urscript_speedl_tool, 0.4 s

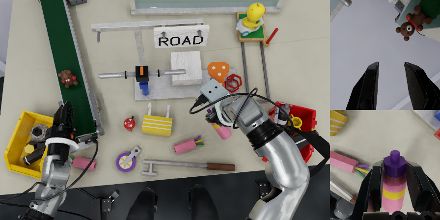R 133 736 204, -27 94 22, 77 7 64, 25. L -256 661 202, -4 16 99, -70 70 -14, 28. Camera 821, 0 96 28, 100 0 0

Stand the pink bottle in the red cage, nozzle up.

speedl(in_tool([0.074, 0.002, -0.100, 0.13, 0.73, 0.05]), a=5) # right
rq_move(199) # right
speedl(in_tool([0.000, 0.000, 0.000, 0.00, 0.00, 0.00]), a=5) # left
rq_move(168) # left
